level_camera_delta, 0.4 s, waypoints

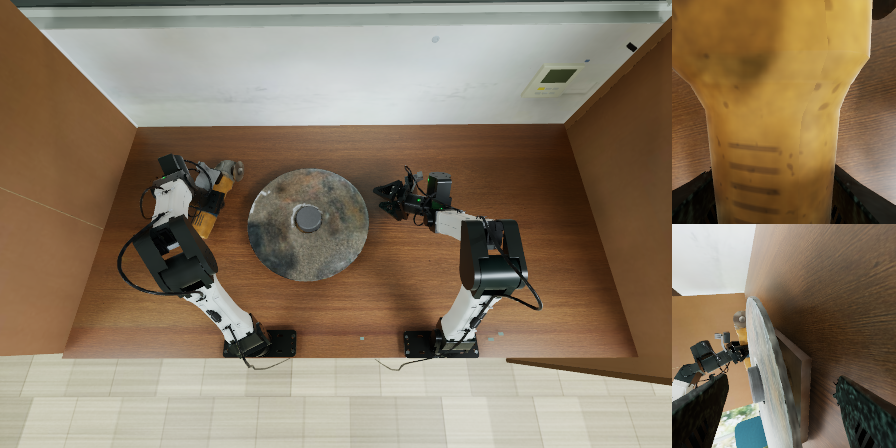R 133 815 411, -84 37 39, 34 93 -16, 77. L -403 845 413, 0 95 31, 97 8 -25, 61. Camera 897, -1 93 37, 100 1 0

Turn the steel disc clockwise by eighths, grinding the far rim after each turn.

R500500500500500500501 L480517476502483507459
